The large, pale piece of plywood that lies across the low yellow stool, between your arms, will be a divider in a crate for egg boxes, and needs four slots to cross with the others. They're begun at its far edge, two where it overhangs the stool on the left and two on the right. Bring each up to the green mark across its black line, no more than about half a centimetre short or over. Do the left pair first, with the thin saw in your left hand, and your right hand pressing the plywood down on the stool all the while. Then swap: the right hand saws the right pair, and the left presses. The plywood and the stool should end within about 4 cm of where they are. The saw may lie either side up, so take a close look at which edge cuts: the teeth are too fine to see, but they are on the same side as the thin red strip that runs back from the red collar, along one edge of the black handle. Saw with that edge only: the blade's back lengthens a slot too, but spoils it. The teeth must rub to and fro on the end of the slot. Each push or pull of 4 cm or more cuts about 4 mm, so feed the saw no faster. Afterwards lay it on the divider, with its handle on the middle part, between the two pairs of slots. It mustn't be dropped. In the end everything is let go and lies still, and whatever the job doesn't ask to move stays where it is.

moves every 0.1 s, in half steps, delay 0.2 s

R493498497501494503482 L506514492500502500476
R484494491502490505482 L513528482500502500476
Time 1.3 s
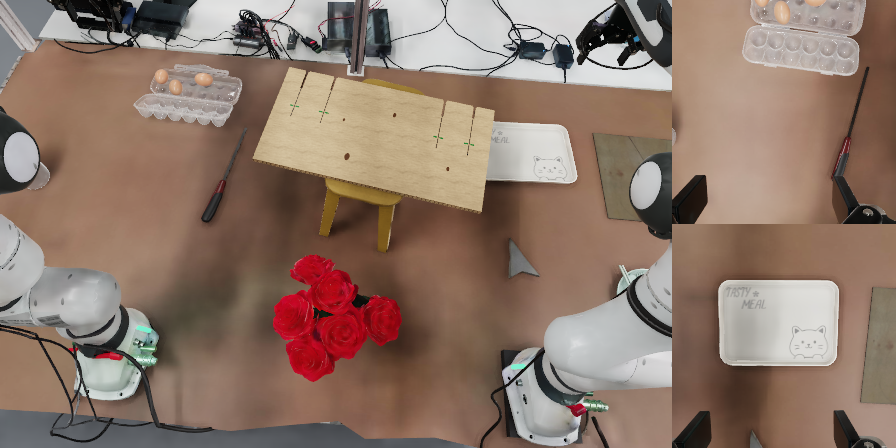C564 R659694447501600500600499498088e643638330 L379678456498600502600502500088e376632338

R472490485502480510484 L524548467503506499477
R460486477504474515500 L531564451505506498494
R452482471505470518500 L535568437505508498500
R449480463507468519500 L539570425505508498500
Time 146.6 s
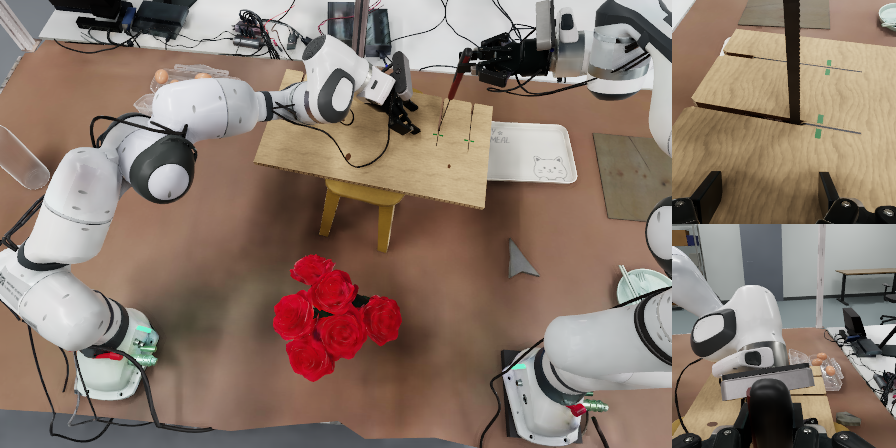C564 R575687438406528517519503598031e638631312 L563737440573568501501501400071e424674366

R499568517484504506490 L504528502
R498550514487504505490 L504528502
R494500499496504505490 L504528502
R491450487505504502490 L504528502
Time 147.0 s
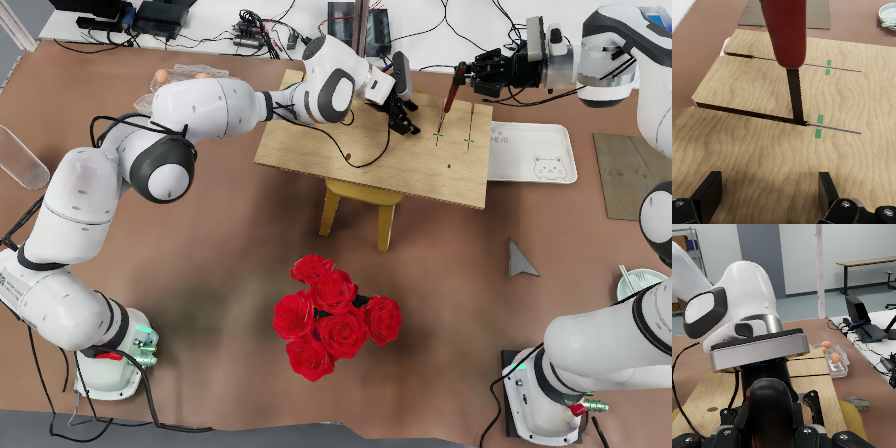C564 R576698440405529515519510598031e638632317 L563737440573568501501501400071e424674366

R488408477513504501490 L504528502
R485382469517504501490 L504528502
R483374459518504499490 L504528502
R484376453518504499490 L504528502
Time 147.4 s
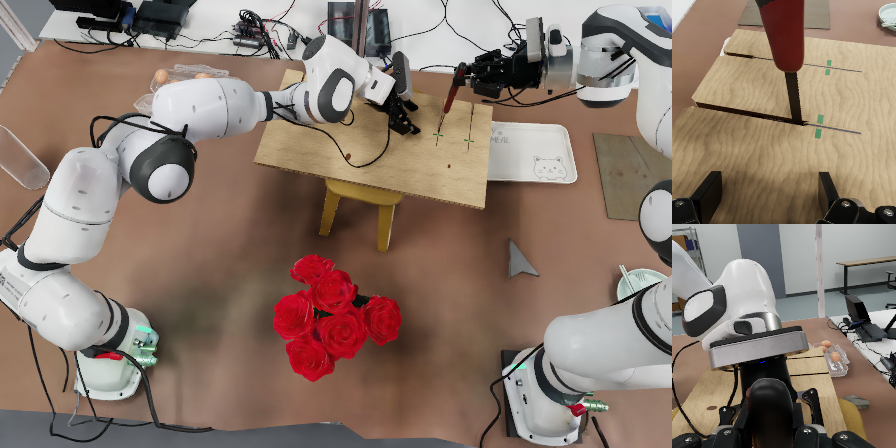C564 R576689439406528517519504598031e638631314 L563737440573568501501501400071e424674366

R489440471504506502490 L504528502
R494504493491506505490 L504528502
R497538507487506505490 L504528502
R500570520481506507490 L504528502
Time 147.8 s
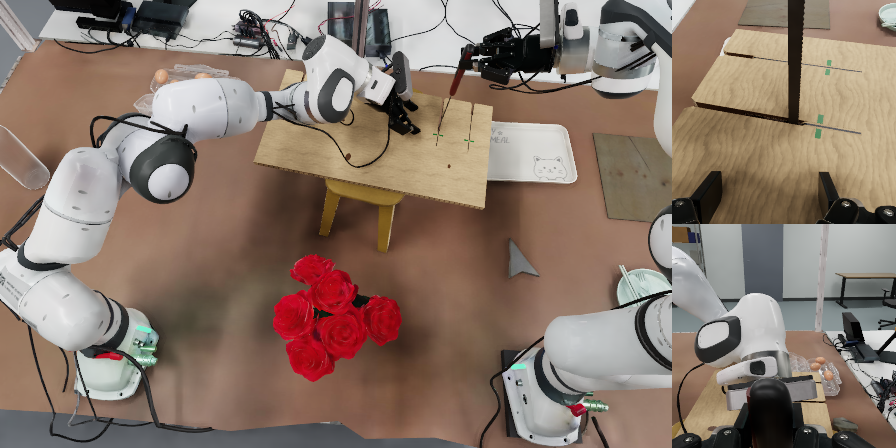C564 R575679435406528519519497598031e637630308 L563737440573568501501501400071e424674366

R500582529479506508490 L504528502
R499562526484506506490 L504528502
R499566526483506508490 L504528502
R499568526483506508490 L504528502
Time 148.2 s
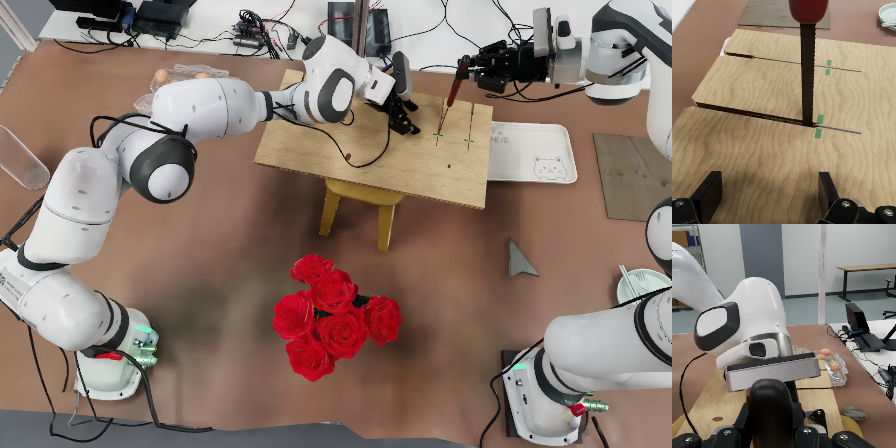C564 R575690437406529517519506598031e638631312 L563737440573568501501501400071e424674366

R497548521488506508490 L504528502
R494498508498504505490 L504528502
R489446495507504503490 L504528502
R488402488514504502490 L504528502
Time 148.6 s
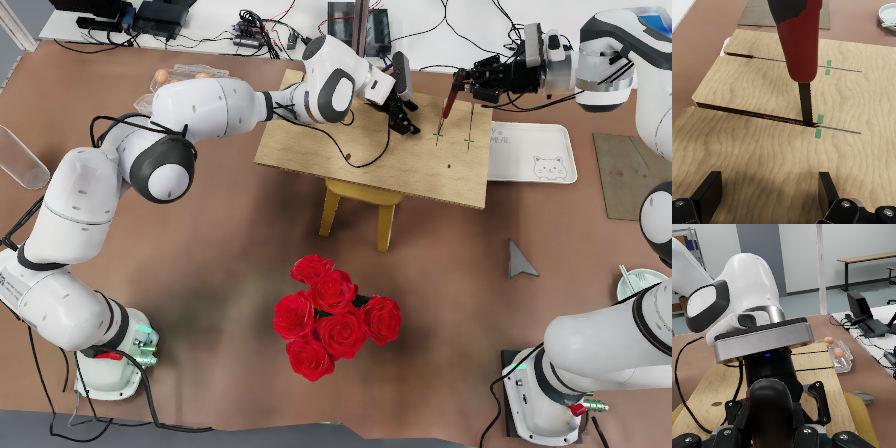C564 R576700438405529515519512597031e638632316 L563737440573568501501501400071e424674366

R486378478517504501490 L504528502
R484370468519504502490 L504528502
R483374461517504501490 L504528502
R489436482505506502490 L504528502
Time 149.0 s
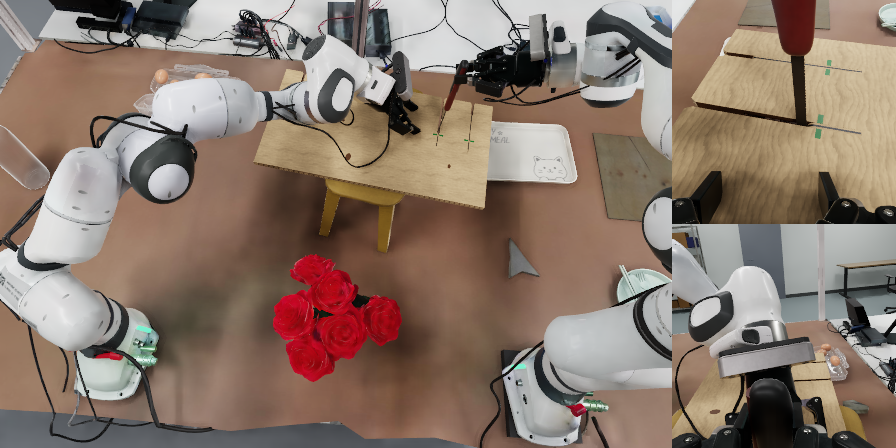C564 R575688437406528517519502598032e638631312 L563737440573568501501501400071e424674366

R495500502493506506490 L504528502
R497534512487506505490 L504528502
R498566523481506507490 L504528502
R500576529481506509490 L504528502
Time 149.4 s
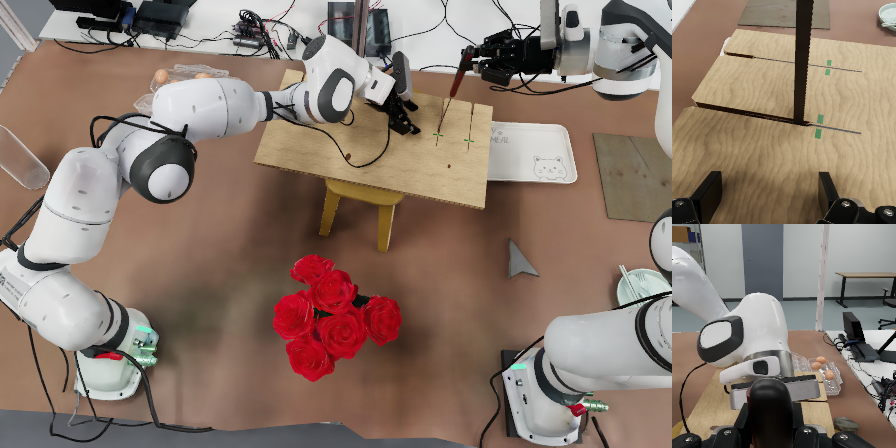C564 R575681435406528518519499598031e637630308 L563737440573568501501501400071e424674366

R498562528483506508490 L504528502
R499556526486506507490 L504528502
R498544523488506508490 L504528502
R496534523490506507490 L504528502
